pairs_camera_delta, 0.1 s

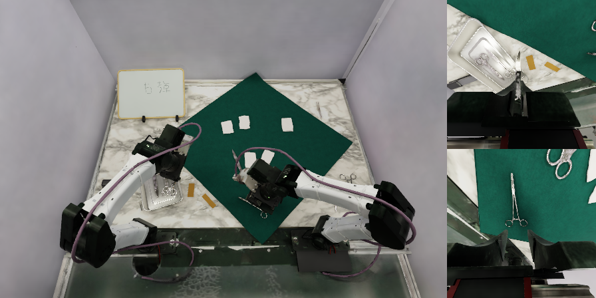R 156 198 915, -24 39 89, 46 -76 46, 50. L -171 98 904, 12 21 97, 94 30 -18, 12. Camera 950, 0 -49 -87

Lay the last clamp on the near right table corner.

R: position x=-36 y=+0 z=+17 rotation rx=+3.0 ry=-3.2 rz=+0.6 grip=+1 | L: position x=-71 y=-8 z=+23 rotation rx=+0.4 ry=-12.7 rz=-20.6 grip=-12
